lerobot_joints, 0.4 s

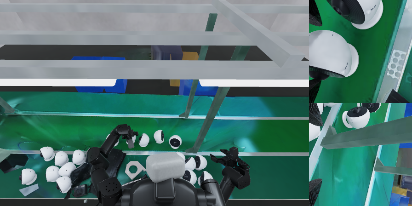R joints 4 -7 -46 -128 31 48 92, 379 -441 221, 75 32 -58, 38 -93 -2, 92. L joints -59 36 -58 -63 -66 -45 -55, 597 257 82, 34 3 -94, -25 97 -6, 92. Camera -123 45 1314, 69 -1 -73, -1 -100 1
{"right_j1.pos": 3.6, "right_j2.pos": -7.2, "right_j3.pos": -46.4, "right_j4.pos": -128.5, "right_j5.pos": 30.8, "right_j6.pos": 47.6, "right_j7.pos": 91.9, "right_grip.pos": 100, "left_j1.pos": -59.1, "left_j2.pos": 36.3, "left_j3.pos": -57.5, "left_j4.pos": -62.8, "left_j5.pos": -65.7, "left_j6.pos": -45.5, "left_j7.pos": -55.3, "left_grip.pos": 100}

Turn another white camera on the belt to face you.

{"right_j1.pos": 3.6, "right_j2.pos": -7.2, "right_j3.pos": -46.4, "right_j4.pos": -128.5, "right_j5.pos": 30.8, "right_j6.pos": 47.6, "right_j7.pos": 91.9, "right_grip.pos": 100, "left_j1.pos": -59.7, "left_j2.pos": 34.5, "left_j3.pos": -58.8, "left_j4.pos": -59.0, "left_j5.pos": -68.0, "left_j6.pos": -45.3, "left_j7.pos": -52.4, "left_grip.pos": 100}
